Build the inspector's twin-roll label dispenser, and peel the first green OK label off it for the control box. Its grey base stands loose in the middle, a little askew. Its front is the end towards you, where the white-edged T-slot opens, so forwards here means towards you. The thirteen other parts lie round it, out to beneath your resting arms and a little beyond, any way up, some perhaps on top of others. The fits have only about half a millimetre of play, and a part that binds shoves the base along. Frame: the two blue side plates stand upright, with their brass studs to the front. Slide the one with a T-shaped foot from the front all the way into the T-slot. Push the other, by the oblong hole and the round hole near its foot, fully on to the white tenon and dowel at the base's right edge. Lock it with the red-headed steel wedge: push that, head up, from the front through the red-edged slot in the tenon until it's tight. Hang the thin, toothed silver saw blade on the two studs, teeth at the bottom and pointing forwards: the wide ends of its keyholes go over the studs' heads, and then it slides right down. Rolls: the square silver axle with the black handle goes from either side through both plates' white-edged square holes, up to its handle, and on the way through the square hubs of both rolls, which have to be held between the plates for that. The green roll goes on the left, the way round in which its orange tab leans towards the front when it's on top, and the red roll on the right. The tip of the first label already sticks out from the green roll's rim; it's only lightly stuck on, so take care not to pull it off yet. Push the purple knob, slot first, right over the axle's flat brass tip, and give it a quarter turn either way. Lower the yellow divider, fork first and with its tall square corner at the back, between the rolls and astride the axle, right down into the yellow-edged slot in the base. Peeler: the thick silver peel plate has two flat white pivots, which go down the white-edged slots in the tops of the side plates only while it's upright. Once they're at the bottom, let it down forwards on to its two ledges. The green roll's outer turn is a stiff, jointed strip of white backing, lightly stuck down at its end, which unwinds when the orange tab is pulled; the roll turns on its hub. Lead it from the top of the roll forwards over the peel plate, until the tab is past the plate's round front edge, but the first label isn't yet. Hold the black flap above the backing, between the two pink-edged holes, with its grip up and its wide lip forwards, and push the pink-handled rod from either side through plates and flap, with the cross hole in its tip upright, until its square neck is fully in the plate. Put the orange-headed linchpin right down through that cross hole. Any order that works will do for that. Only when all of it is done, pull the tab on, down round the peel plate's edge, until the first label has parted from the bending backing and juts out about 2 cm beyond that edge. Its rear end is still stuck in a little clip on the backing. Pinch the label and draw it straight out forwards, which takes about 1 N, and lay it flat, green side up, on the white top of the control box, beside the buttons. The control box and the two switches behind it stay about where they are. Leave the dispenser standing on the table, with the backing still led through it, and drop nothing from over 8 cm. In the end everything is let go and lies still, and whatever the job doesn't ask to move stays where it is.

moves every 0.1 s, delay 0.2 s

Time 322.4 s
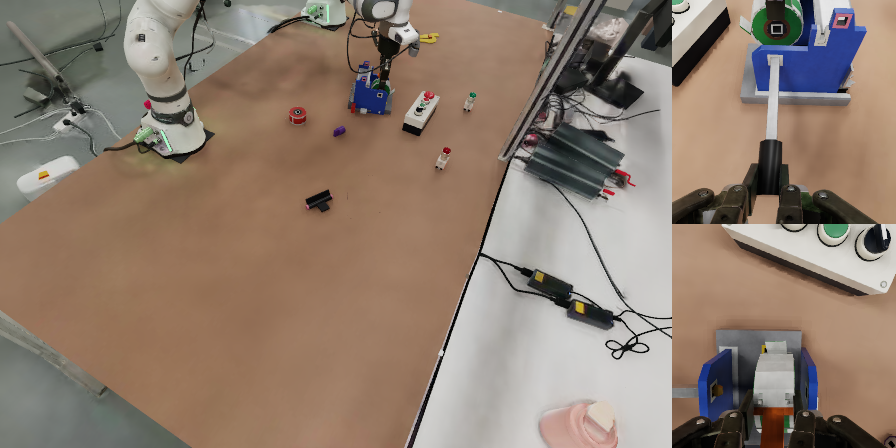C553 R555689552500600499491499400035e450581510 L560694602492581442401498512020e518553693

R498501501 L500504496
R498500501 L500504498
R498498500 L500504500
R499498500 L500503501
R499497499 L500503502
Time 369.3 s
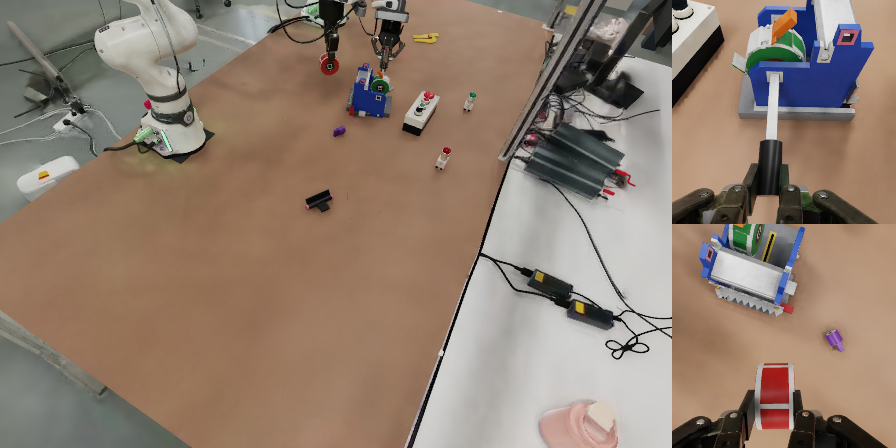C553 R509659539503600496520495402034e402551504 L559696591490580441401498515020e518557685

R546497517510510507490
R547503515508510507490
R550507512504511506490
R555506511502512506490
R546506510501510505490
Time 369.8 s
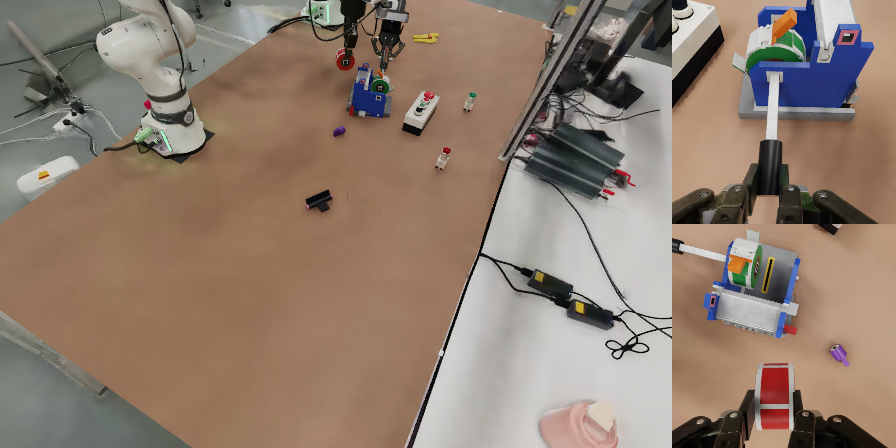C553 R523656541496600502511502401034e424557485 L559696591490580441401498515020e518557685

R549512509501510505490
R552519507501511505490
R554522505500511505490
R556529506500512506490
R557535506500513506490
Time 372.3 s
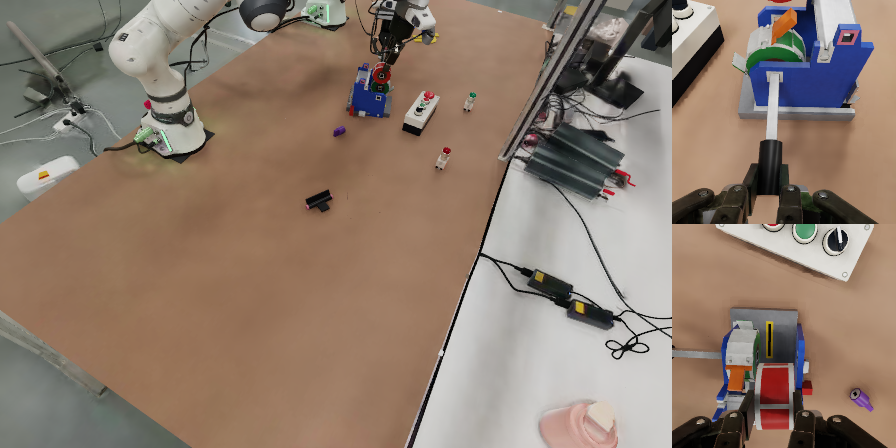C553 R555671546482598503491501400034e460592492 L559696591490580441401498515020e518557685

R505510500
R502502500
R501496500
R499494501
R497495501
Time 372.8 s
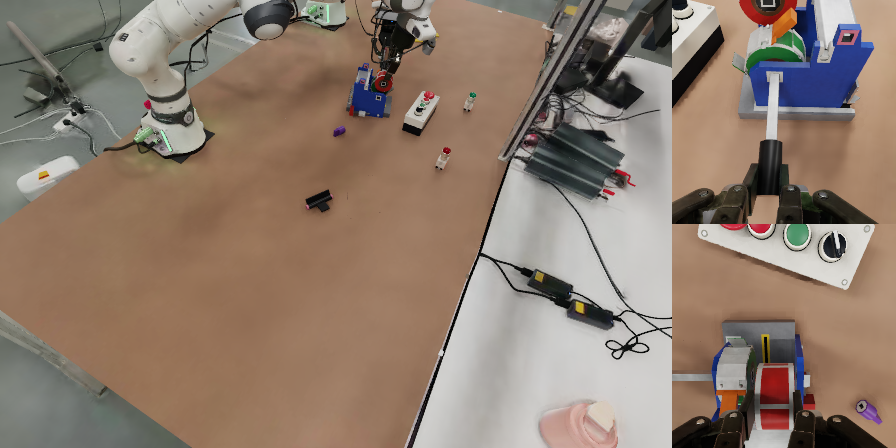C553 R558677545482598504487501401034e462596493 L559696591490580441401498515020e518557685

R496497500
R496498499
R496498498
R496498497
R496498497
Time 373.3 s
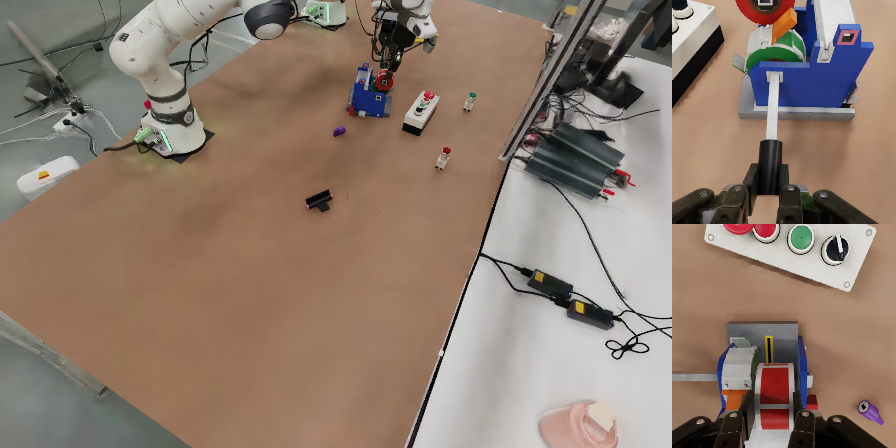C553 R558676546483598504487502401034e461596493 L559696591490580441401498515020e518557685

R496499497
R497499498
R497500498
R498500498
R498501498
R499501499
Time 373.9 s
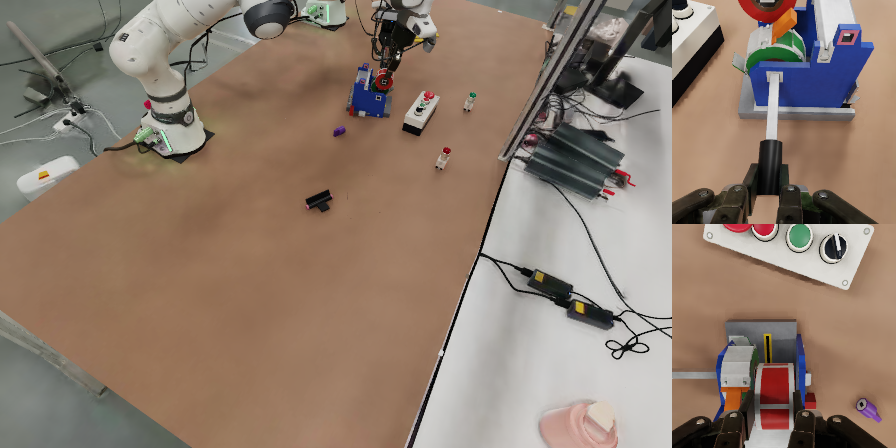C553 R557675546482598503487501401034e461595493 L559696591490580441401498515020e518557685

hold
hold
hold
hold
R500505501500500499490
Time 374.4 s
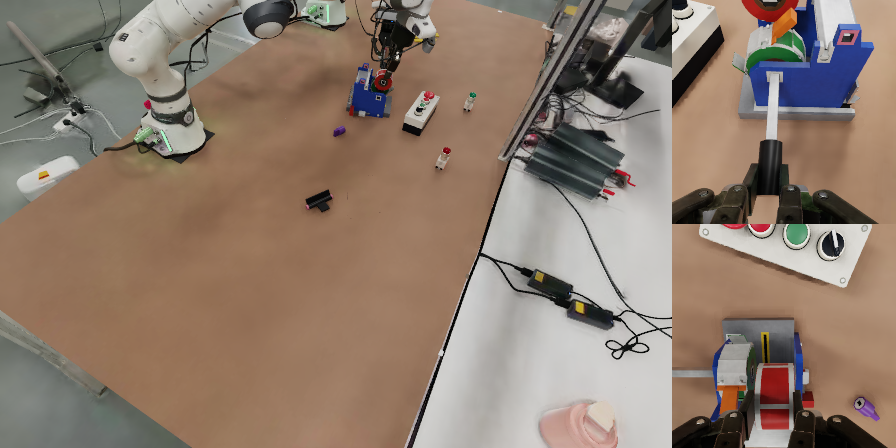C553 R556676546482598503487501401034e461595492 L559696591490580441401498515020e518557685

R499510501499500498490
R498515501
R498517500
R498516500499500498490
R499515499
R500513499
R500512499
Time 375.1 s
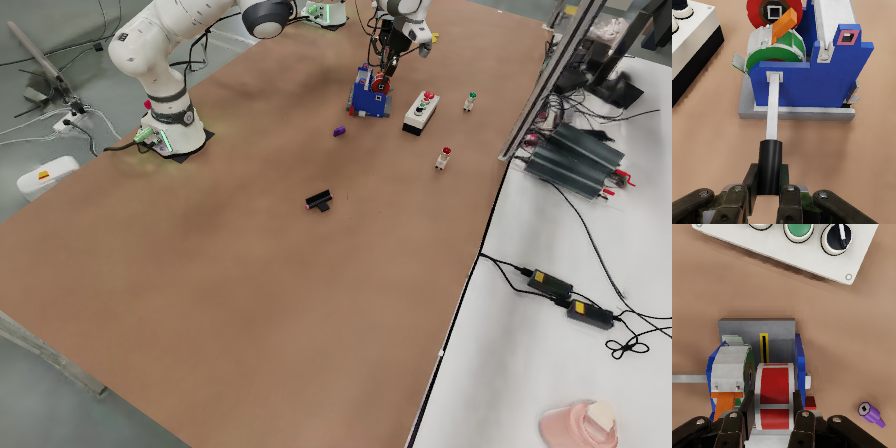C553 R555681546483599502487500401034e461595491 L559696591490580441401498515020e518557685

R501511499
R501511499
R502510499
R503510499
R503510499
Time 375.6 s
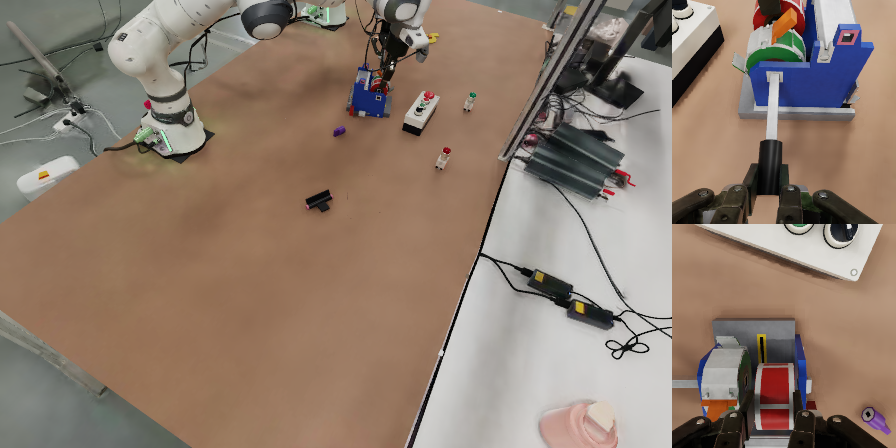C553 R554685546483599502488500401034e461595490 L559696591490580441401498515020e518557685

R504510499
R504509499
R505509499
R506508499
R506508499
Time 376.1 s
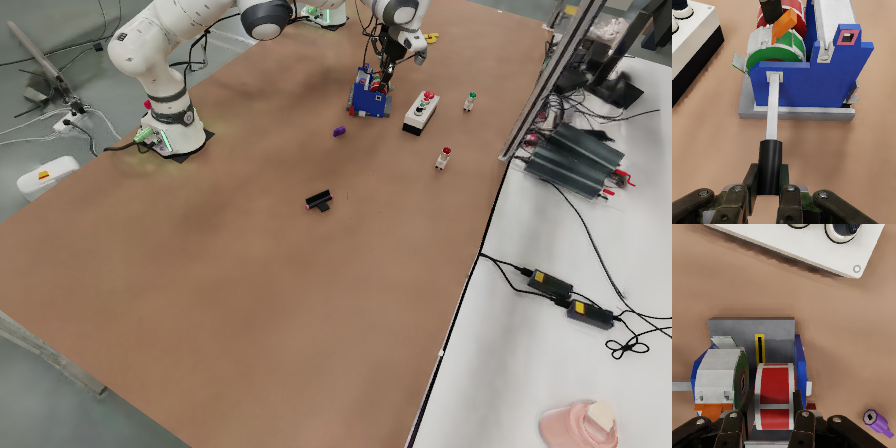C553 R553687546483599502488500401034e461595490 L559696591490580441401498515020e518557685

R506507500
R506507500
R506506500
R506506500
R505506500
R504505501
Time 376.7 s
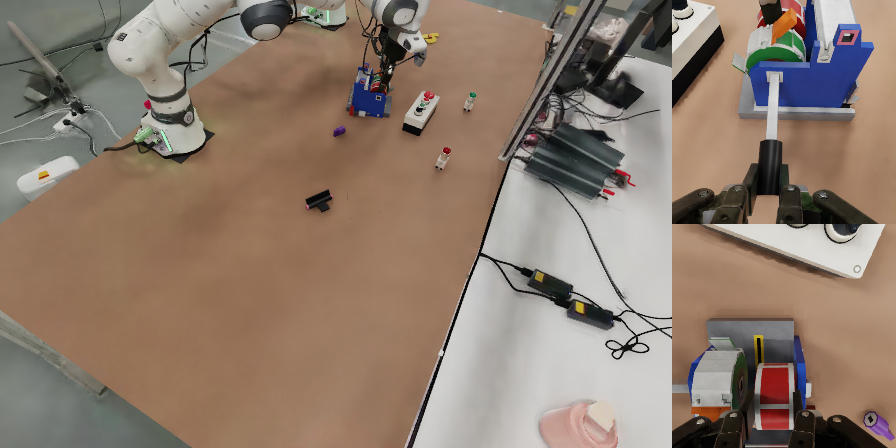C553 R554688545484599502487500401034e461595489 L559696591490580441401498515020e518557685

R503503503
R502502503
R502501503
R502500502
R503499501
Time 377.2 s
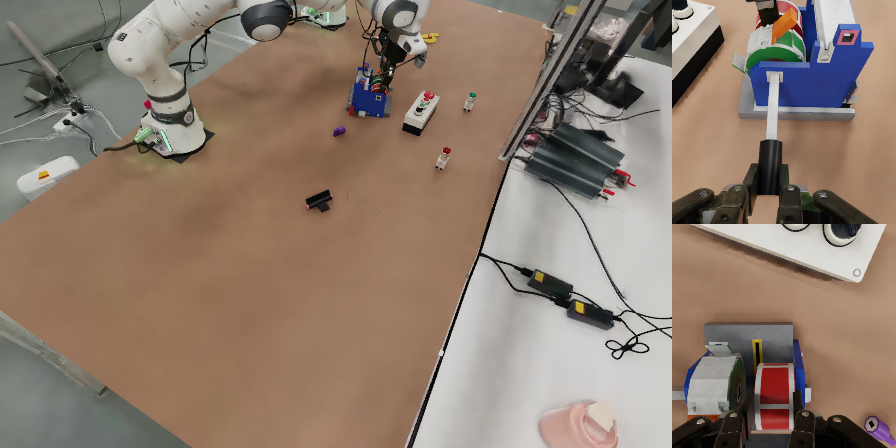C553 R554689545484599502487500401034e461595489 L559696591490580441401498515020e518557685

R503499500
R503499500
hold
hold
hold
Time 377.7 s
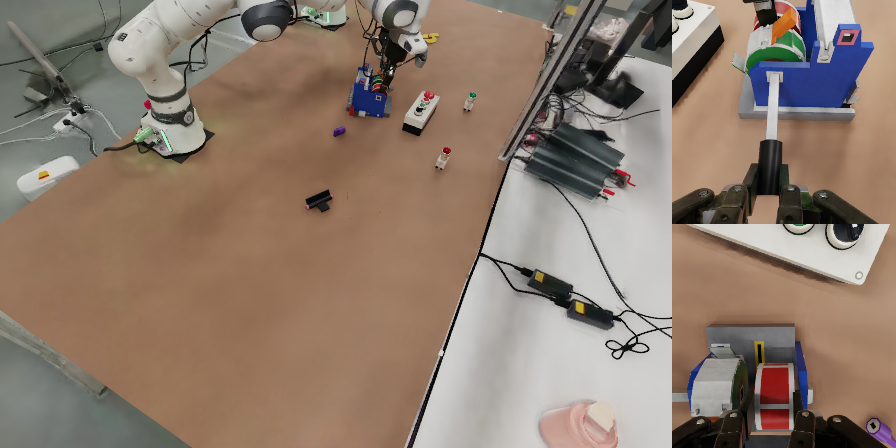C553 R555689546485599502487500401034e461595490 L559696591490580441401498515020e518557685

R498500499
R498499499
R498499499
R498499499
R498499499
hold
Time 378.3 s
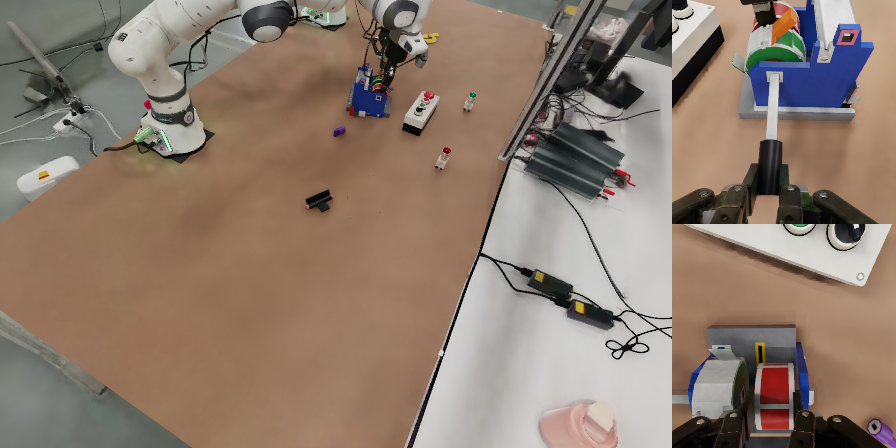C553 R555690546484599502487500401034e462596490 L559696591490580441401498515020e518557685

hold
L500500498500500498490
L500500496500500496490
L499500494500500497490
L499500492
L499500491500499502490
L499501490500499504490
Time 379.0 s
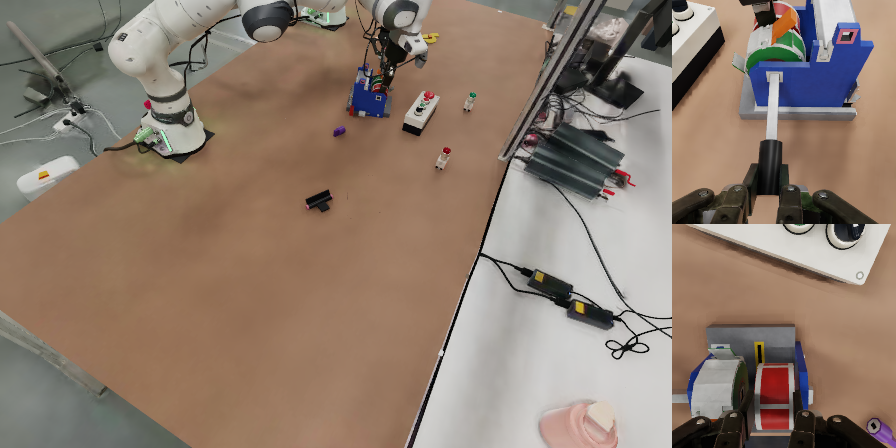C553 R555690546484599502487500401034e462596490 L559696591491580441401500515020e517557685

L499501489500499503490
L499501488
L499502488
L499502487
L499503488
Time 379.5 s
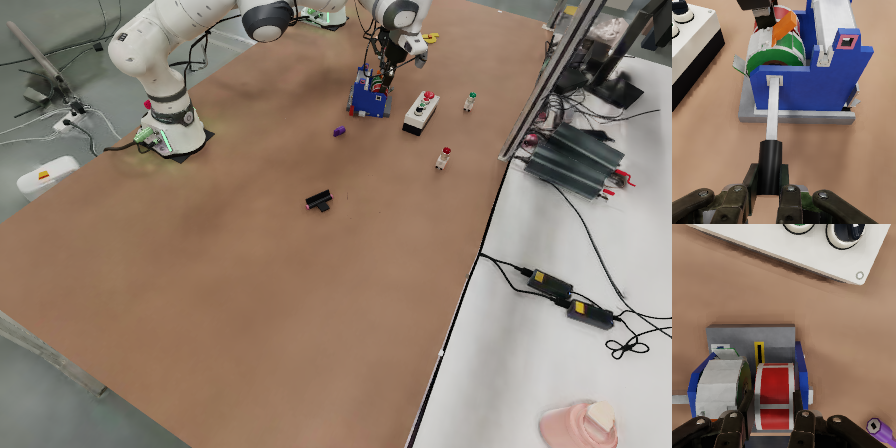C553 R555690546484599502487500401034e462596490 L559695590491579440401499514020e517557685

L500504489
L500504491
L500505491
L500505491
L500505491
L500505492
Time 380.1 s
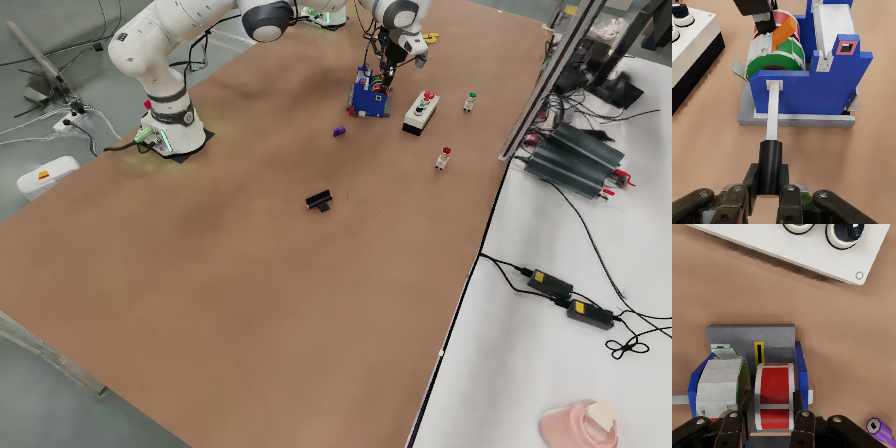C553 R555689546484599502487500401034e462596490 L559694589491579440401499514020e517557685

L500505494
L500505495
L500505497
L500504499
L500503501
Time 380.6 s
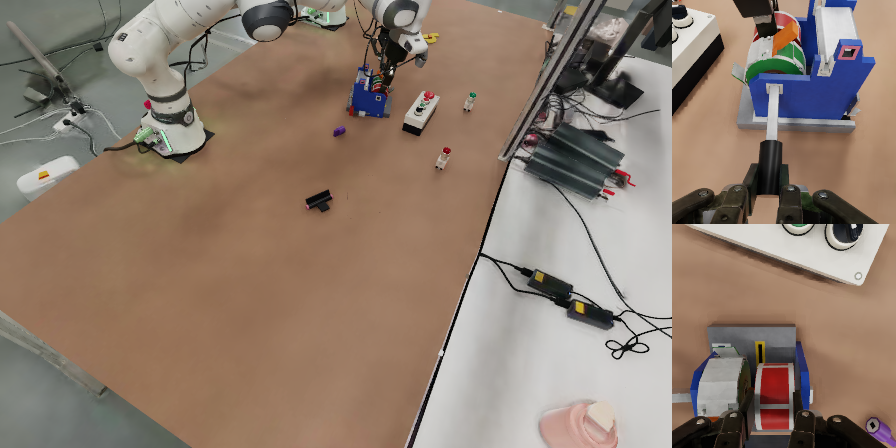C553 R555689546484599502487499401034e461596490 L559695586489579440401498514020e517558684

L500502504
L500501504
L500501504
L500501504
L500501504
L500501504
L500501504
L500501504
L500501504
L500501502500500499490
R501500500 L500501499
R501500500501501499490 L499501496
R501501499 L499501494
R500500499500501497490 L499500492
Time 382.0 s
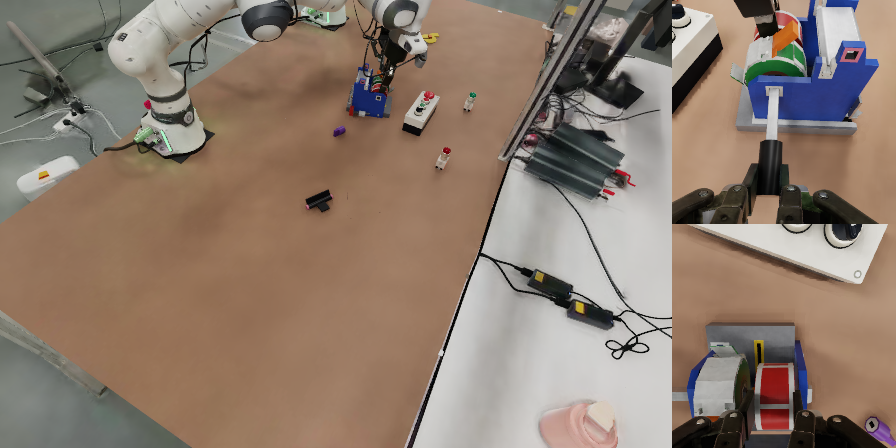C553 R555689545484599502487500401034e461595489 L559696586490579440401498514020e517558683

R500500499500502495490 L499500490
R500499499499502496490 L499500489
R499499498499502499490 L499500488
R500500498499502503490 L499500487
R501501499500502506490 L499500486
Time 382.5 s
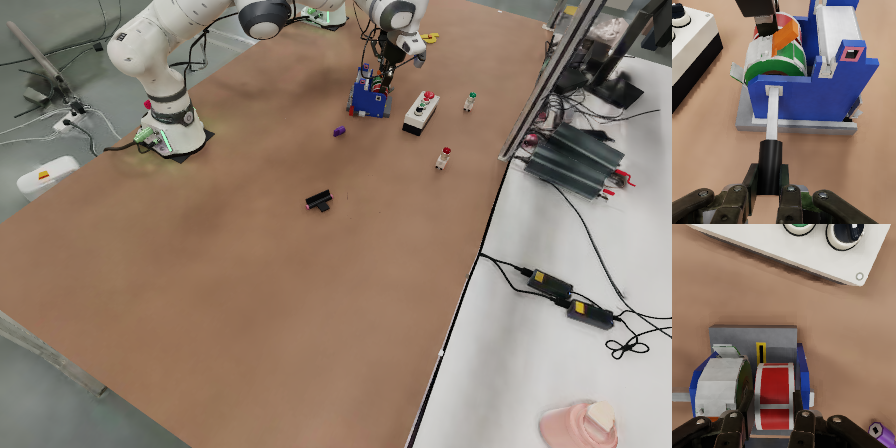C553 R555689545488599503488501401034e460593488 L558696586490580440401498514020e517558682

R501501500500502507490 L499500484
R504502503501502507490 L498500482
R504503503501502503490 L499499482498501500490
R504503505501501500490 L499499481
R504503505501501497490 L499498480
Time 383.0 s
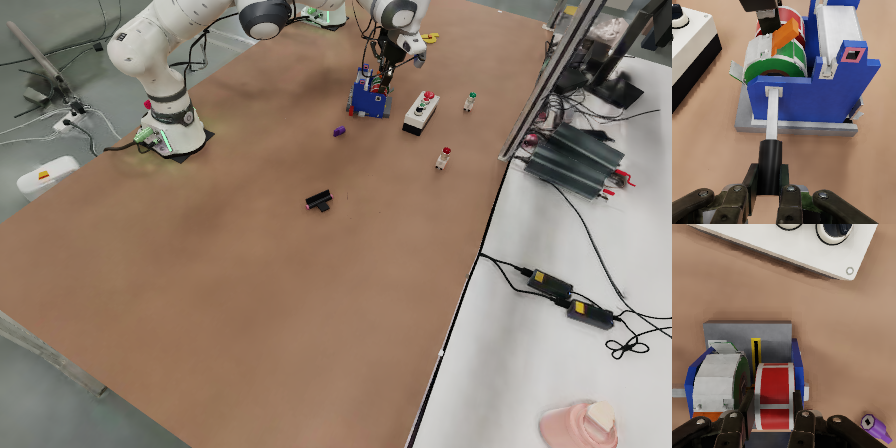C553 R554689544484599501487499401034e460593488 L558696584490580441401498514020e517559682

R504503505500501494490 L498498477
R504503505501501497490 L498497475
R504503505501501500490 L498497473
R504503505 L498497473
R504503506 L498496474
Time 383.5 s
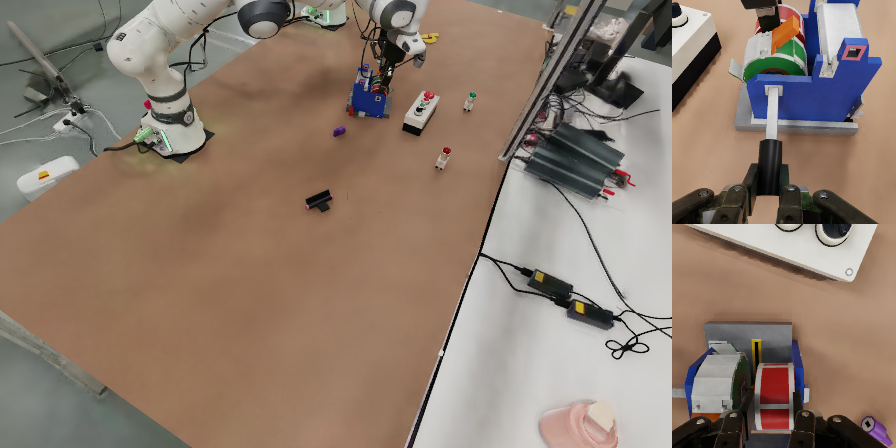C553 R554689543486599502487500401034e460593488 L558697584490580441401498514020e517559681

R505503507 L498496475
R505503508 L497495475
R505503508 L497495476497501500490
R505503508 L497495476497501500490
R505503508 L497495476497501500490
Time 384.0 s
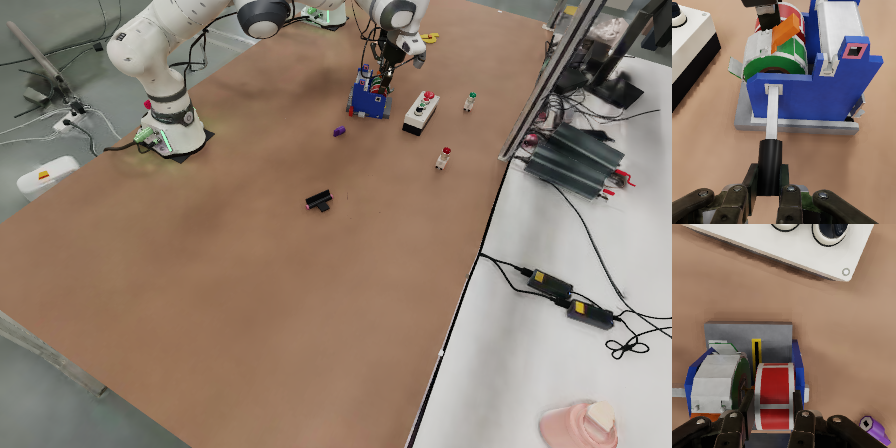C553 R554689543485599501487499401034e460593488 L558697584490580441401498514020e517559680

R505503508 L497495476497501500490
R504503508 L497495476497501500490
R504502508 L497494476497501501490
R503501508 L497494475497501501490
R502500507 L497493475497501501490
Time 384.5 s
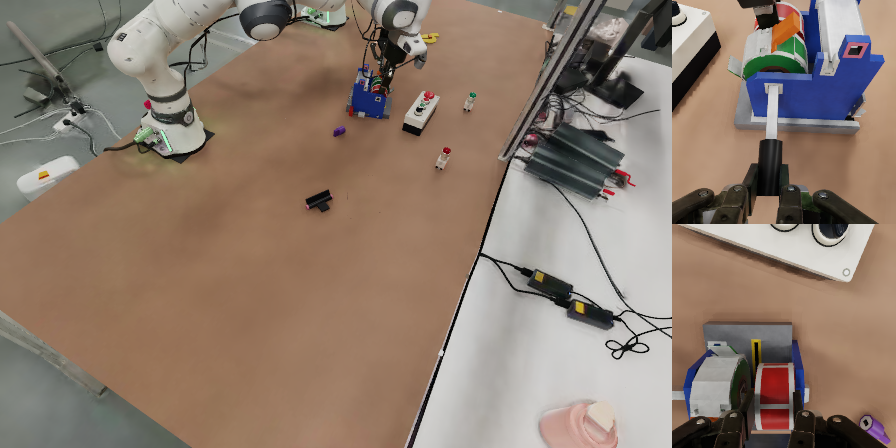C553 R554689543484599501486499401034e461594489 L558697584490581442401498514020e517560680

R502500507 L497493475496501501490
R502500507 L497493475496501500490
R502500507 L497493475496501500490
R502500507 L497493475496501500490
R502500507 L497493475496501500490
R502500507 L497493475496501500490
R502500507 L497493475496501500490
R502500507 L497493475496501500490
R500500500500500500490 L500500500500500500490
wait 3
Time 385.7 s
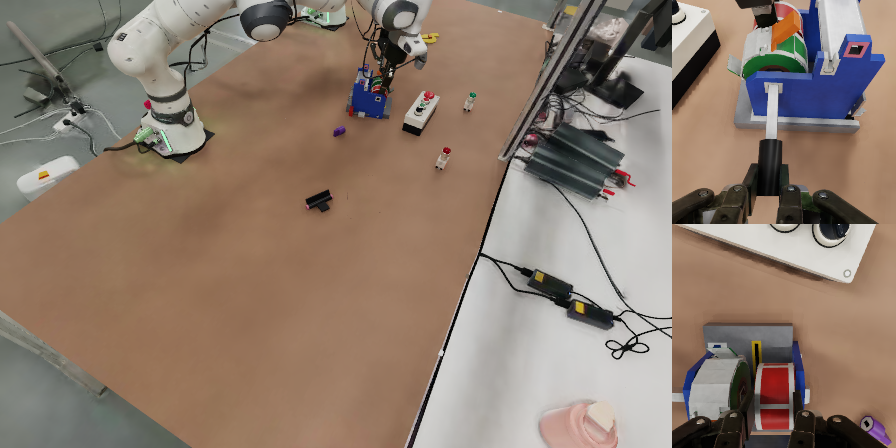C553 R554690544484599501486499401034e461595489 L558698584490581442401498514020e517560680

hold
L500499498
L500499500
L500500502
L500499503501500500490
L501498503
L501497503503501500490
L501496503503501499490
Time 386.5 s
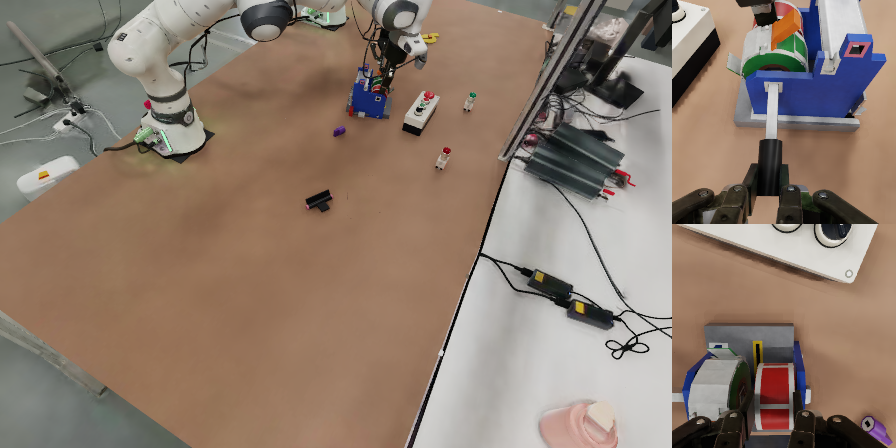C553 R554690544484599501486499401034e461595489 L558698584490581443401498514020e516560680

L502495503503501499490
L502494503503501499490
L502494503503501499490
L502493503503501499490
L502493503
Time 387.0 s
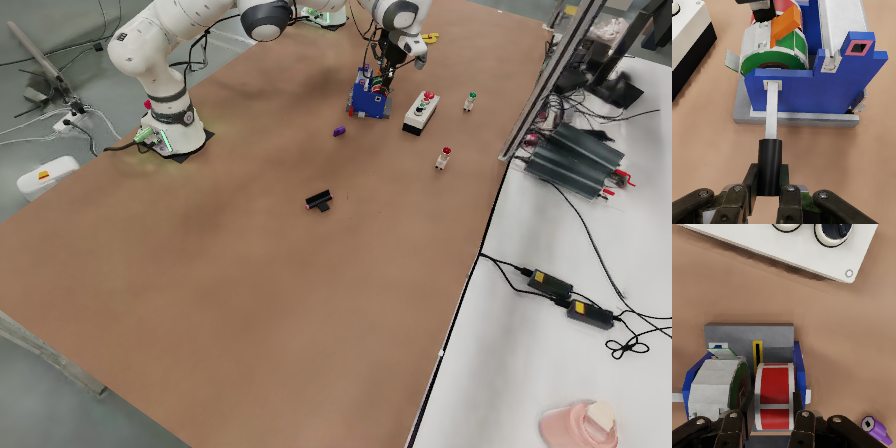C553 R554690544484599501486499401034e461595489 L559697584489584447401498516020e516560680

L502493503
L502493503
L501493503
L501493503
L501493503
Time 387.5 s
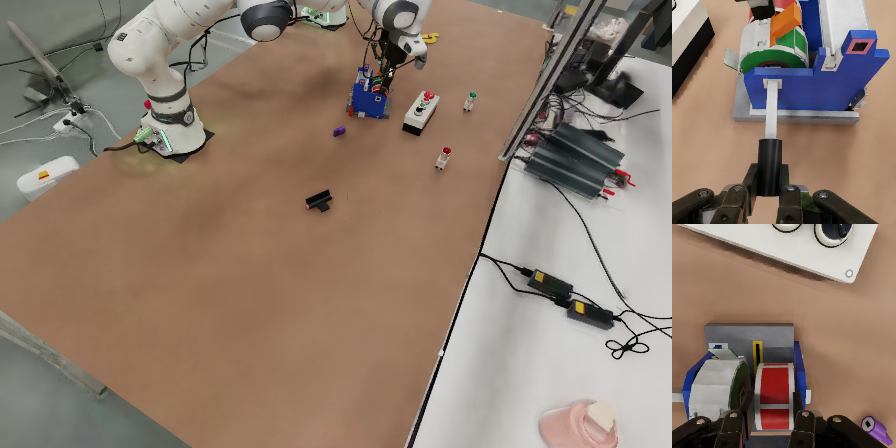C553 R554690544484599501486499401034e461595489 L559697584489585449401498517020e516560680

L501493503
R499499498 L501493503
R499499498 L501493503
R498499498 L501493502
R498499498 L500493500
R498500498 L500494499
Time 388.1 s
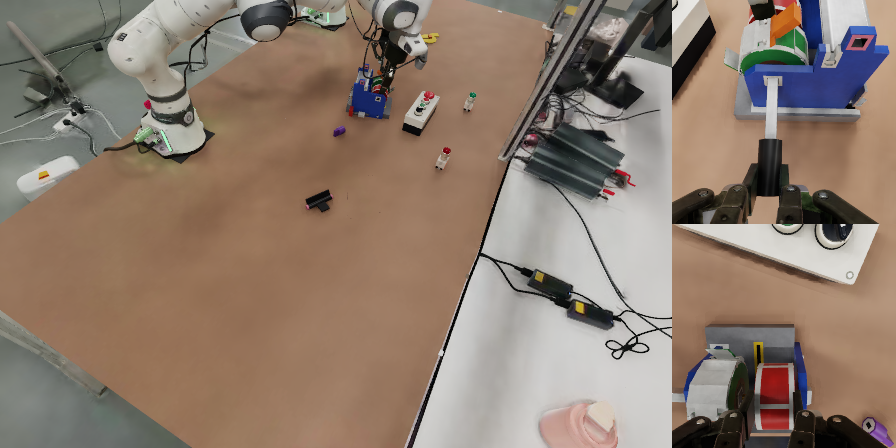C553 R555690544484599501486499401034e461595489 L559697586490586449401498517020e516559681

R498500498 L499495498
R498499498 L499497498
R498499498 L500499498
R498499499
R498499499
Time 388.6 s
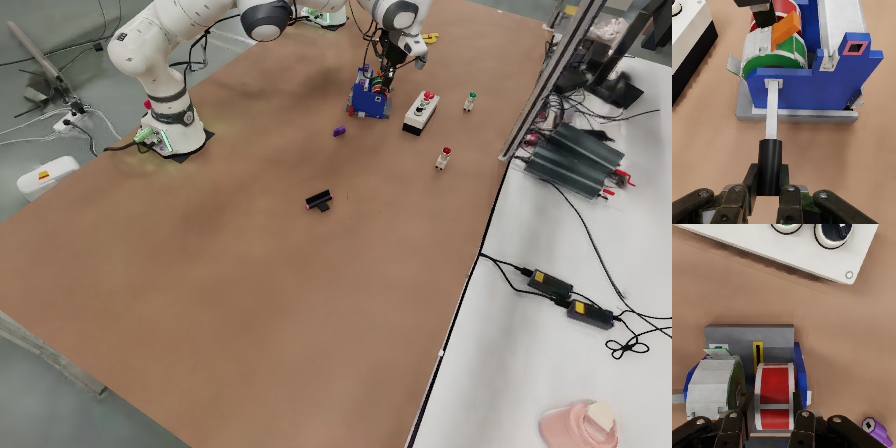C553 R555690543484599501486499401034e461595489 L559695585490585448401498517020e516558682

R498499499
R498499499
hold
hold
hold
hold
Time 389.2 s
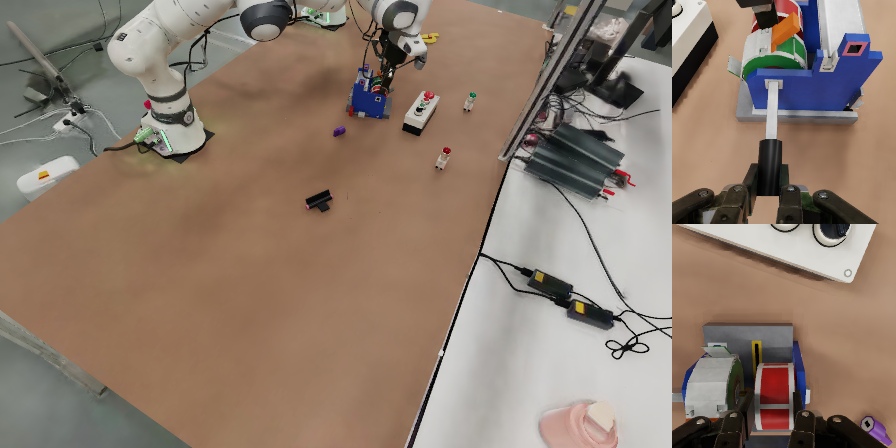C553 R554690543484599501486499401034e461595489 L559695585490585448401498516020e516558682

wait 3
R501500501
R501500501501501500490
hold
R502500501
R502500501
R502500502501502499490
R503500502
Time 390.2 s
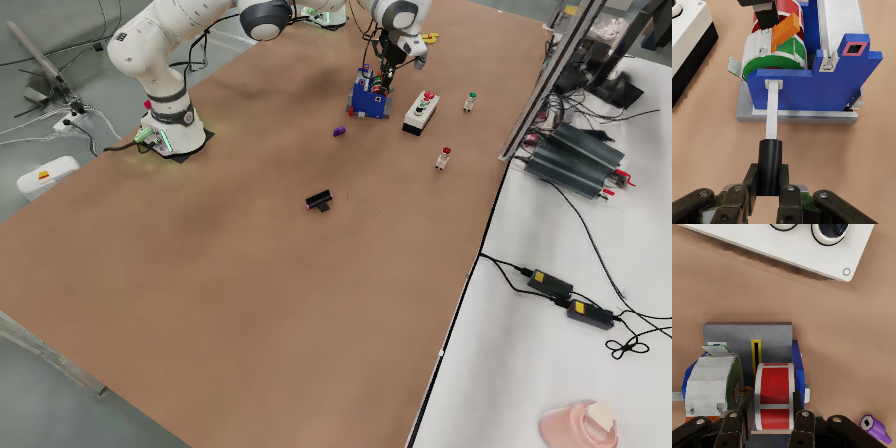C553 R554689543484599501486499401034e461595489 L559695585490585448401498517020e516558682

R502500501
R501501501
hold
hold
hold
hold
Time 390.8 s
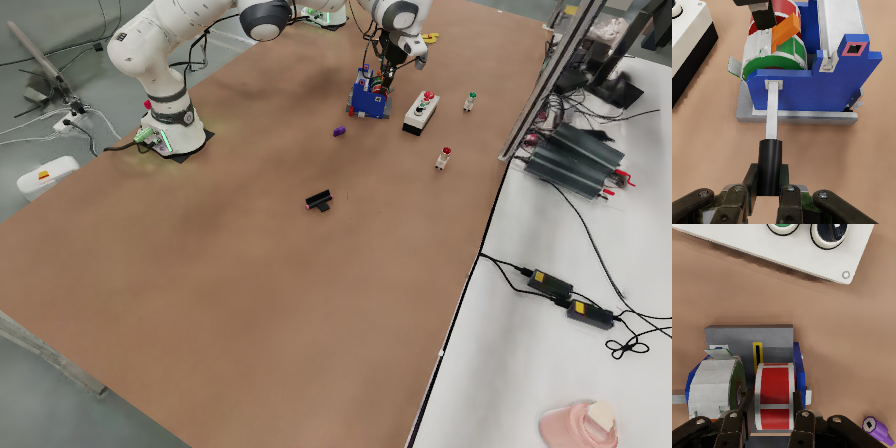C553 R555689543485599502484500401034e461594488 L559695585490585448401498517020e516558682

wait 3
L500502500
L500502501
L500502501
L500502501
R500499501 L500502501
L500502501
R501500502 L500502501
R501500502
R501500502
R501500503
R501501503
R501501504
R502501503
R502501503
R502501502
R502502502
R502502502
R502501501
R502501501
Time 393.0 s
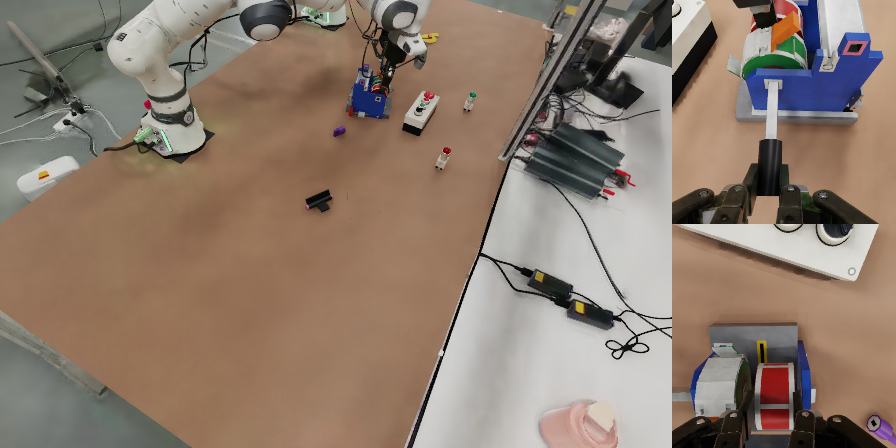C553 R555689545485599503484500401034e461595489 L559696585490585449401498517020e516559682

R502502501
R502502501
R502502500
R501502500
R501502499
R501501498
R500501498
hold
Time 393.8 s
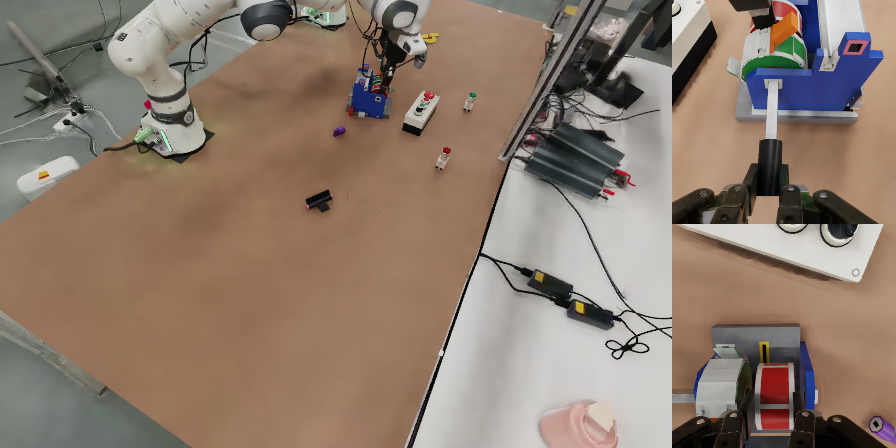C553 R555690545485599503484500401034e461595489 L559696585490585449401498517020e516559682

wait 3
R500498499 L500499499
R500498499
R500498499 L500499497
R500498499 L499499496
R500498499 L499499495
R500498499 L499499494
R500498499499499498490 L499499493
R499498499499499496490 L498499492
R499498499499499497490 L498499491
R500498500 L498499490
R500499499500500500490 L498499489
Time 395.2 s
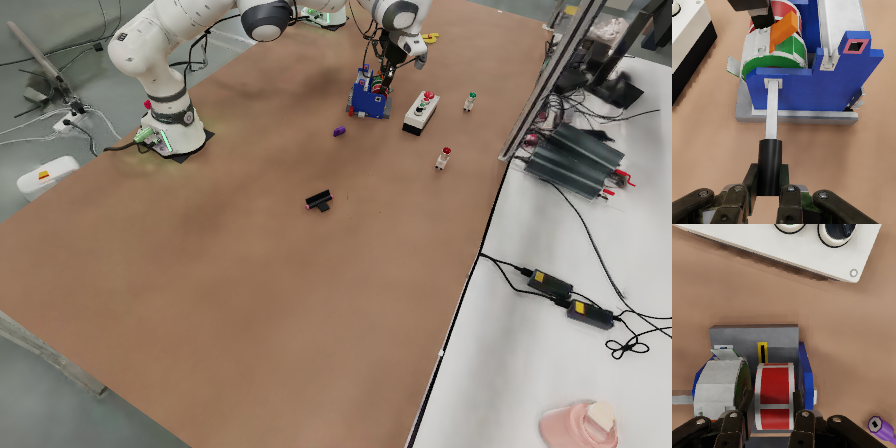C553 R555690545485599502484500401034e461595489 L559696585490585449401498517020e516559681

R500500499501500503490 L498499489
R501500499501500504490 L497499489
R501500501502500504490 L498499489
R502502504502499501490 L498499489
R501503507502499498490 L498499489
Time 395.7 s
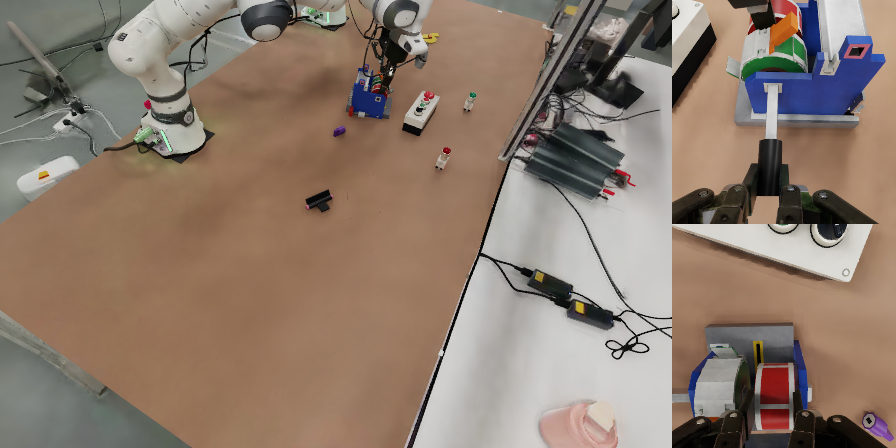C553 R555689543483598501484498401034e461595490 L559696583490585448401498517020e516559681

R501503507502499498490 L498498490
R501503506502499498490 L498498491
R501503505 L498498492
R501503505 L499498492
R501503505 L499498492
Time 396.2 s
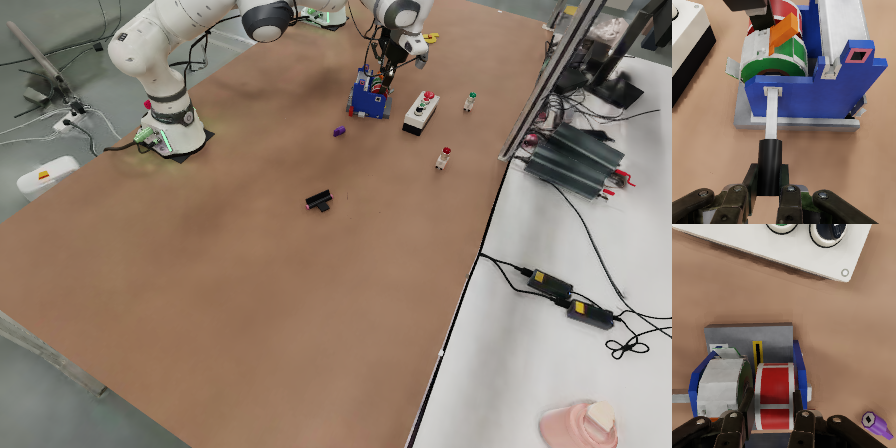C553 R555689544483599501484498401034e462596490 L559696582490585448401498517020e516560680

R500502504 L499498493
R500501502 L499498494
L499498496
L500498496
L500498496
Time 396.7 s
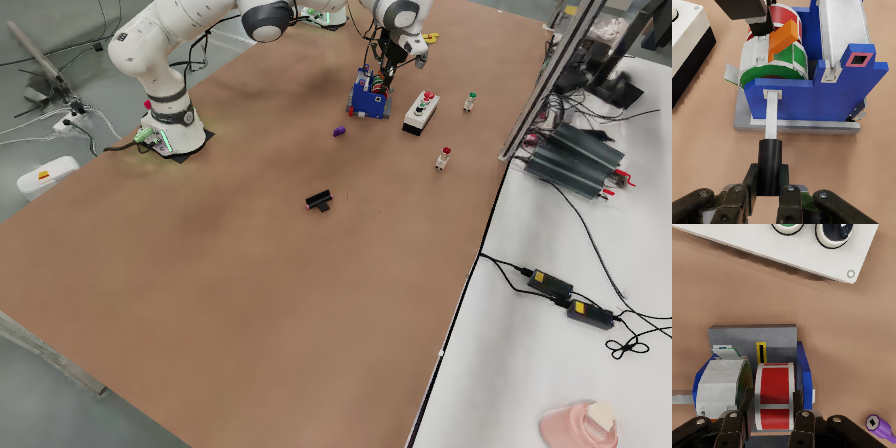C553 R555689545484599502484499401034e462596490 L558696581490585448401498516020e516560679

L500498496
L500498496
L500498496
L500498496
L500498496
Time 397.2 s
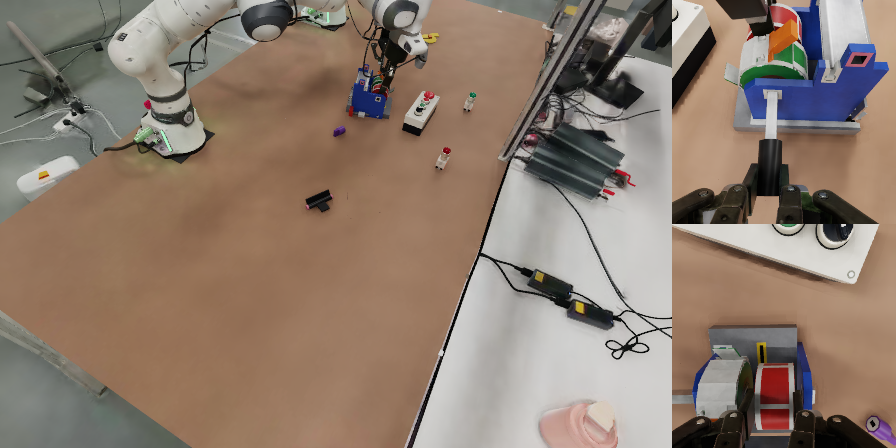C553 R555689545485599502484499401034e461595489 L558696581490585448401498516020e516560679

L500498496
L500498496
R499500501500500498490 L499498494
R498500500500500496490 L499498492
L499498491
R498500500500500499490 L499497489
R499500499500501503490 L498497487
R499501500500501506490 L498497487
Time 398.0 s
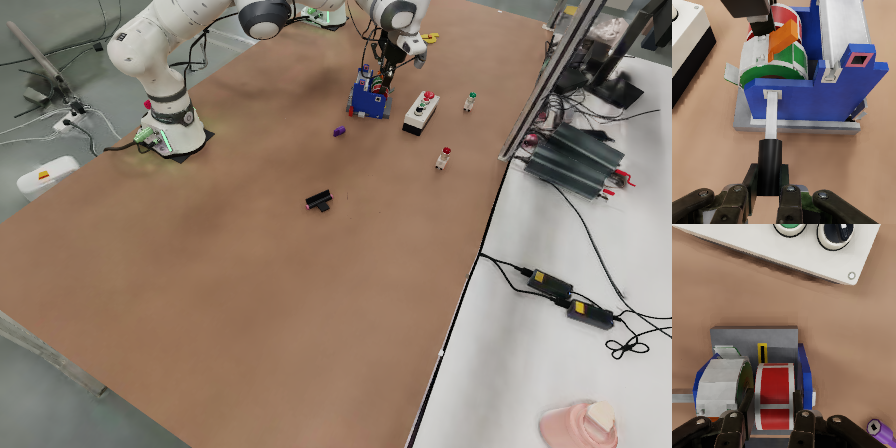C553 R555689544487599503485501401034e461594488 L558696581490585449401498516020e516560679

R500501500500501506490 L498497486
R500501501501500507490 L499498488
R501500501500500504490 L500498492
R500500501499500501490 L501497495
R500500500 L501497496
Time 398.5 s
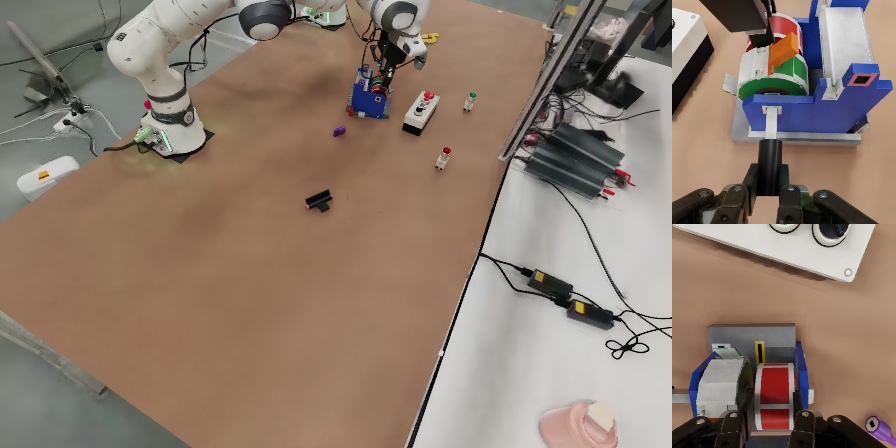C553 R555689544485599503484501401034e461594488 L557696577490585448401498516020e515561677

L501497496
L501498497
L501498497
L501498498
L501498499
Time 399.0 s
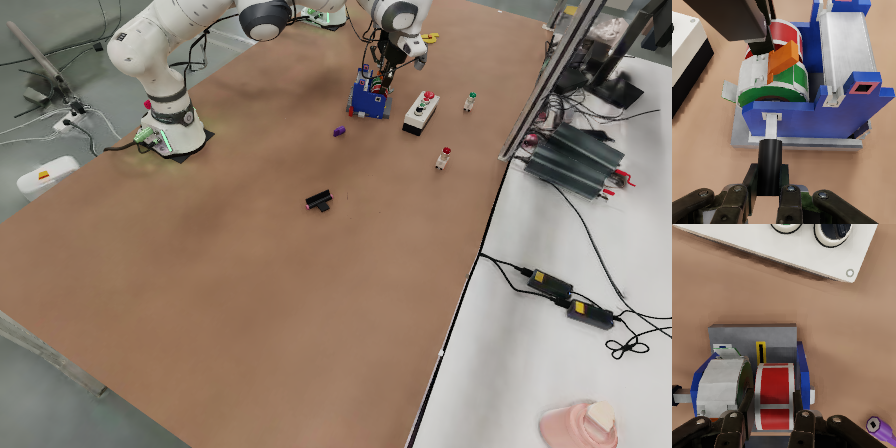C553 R555689544485599504484501401034e461594488 L557696576490585448401498516020e515562677

L501498499
L501498500
L501498500
L501498501
R500500498 L502498502
R500500498 L502498502
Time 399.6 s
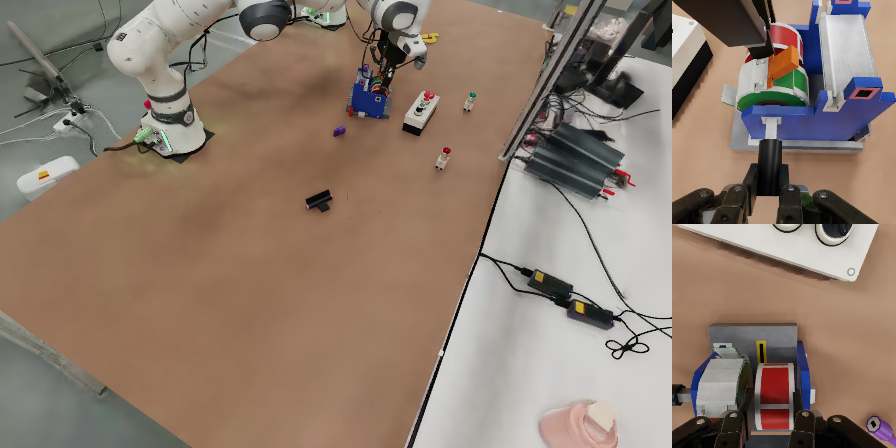C553 R554689544484599503485501401034e461594488 L557696575490585449401499517020e515562676

R500500498 L502498502
R501500498 L502498502
R501500498 L502498502
L502498502
L502498502
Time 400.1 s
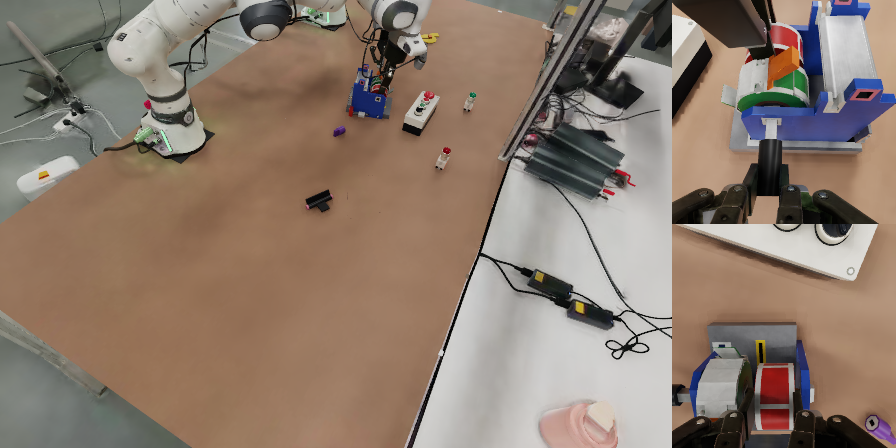C553 R554689544484599503485500401034e461595489 L557696575490585449401498517020e515562676

L502498502
L502498502
L501498502
L501498502
L501498502
L501498502
R499500500500500500514 L501498502
R499500500500500500506 L500498502
R499500500500500500506 L500498502
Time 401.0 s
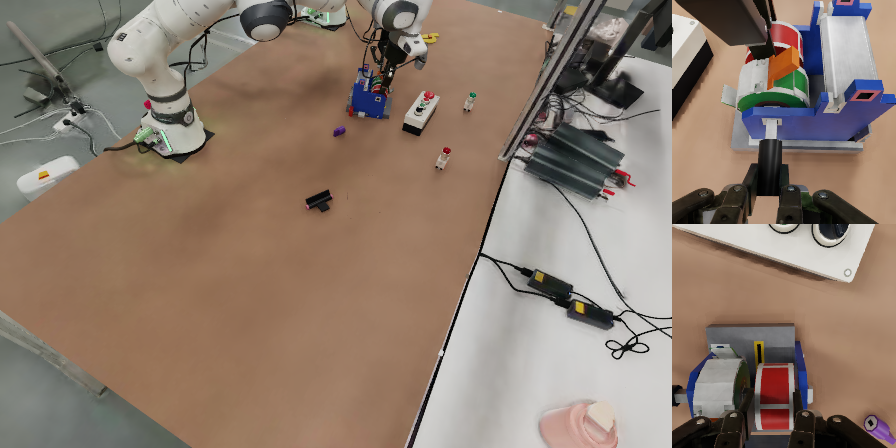C553 R555689544484599502484500401034e461595489 L557696575490585449401498517020e515562676

L500498502
L500498502
L500498502
L499498502
L499499501
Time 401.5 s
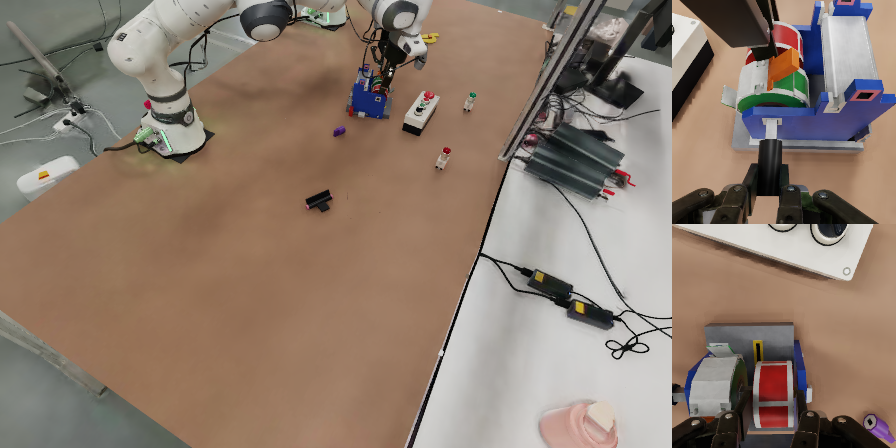C553 R554689544484599502484499401040e461595489 L558696575490585449401498517020e515562676

L500499501
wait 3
L499499498
L498500496
L498500494
L498500491
L498500490
L497500488
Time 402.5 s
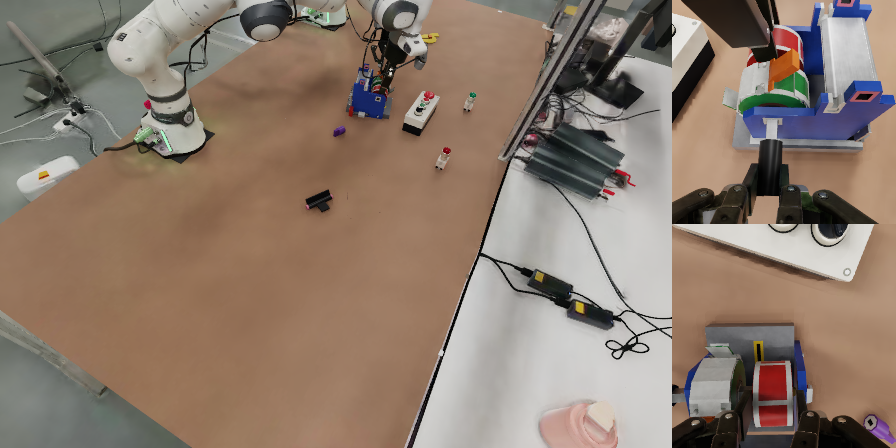C553 R555689544484599502484500401040e461595489 L558695575490585449401498517020e515562677

L497500487
L497500486
L496501485
L496501484
L496501483
